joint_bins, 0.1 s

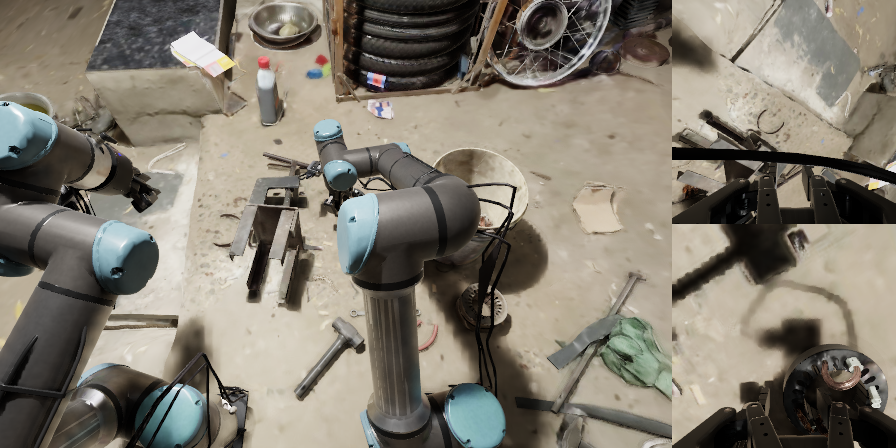R joints 102 -53 85 -116 -97 132, 624 -49 31, -8 -15 -99, 87 -50 0, 54. L joints 73 -126 111 -103 -82 38, 377 342 437, 49 -1 -87, 70 60 39, 30. Camera -88 -15 989, 56 -1 -83, -1 -100 1

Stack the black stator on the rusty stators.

128 128 128 128 128 128 158 128 128 128 128 128 128 86
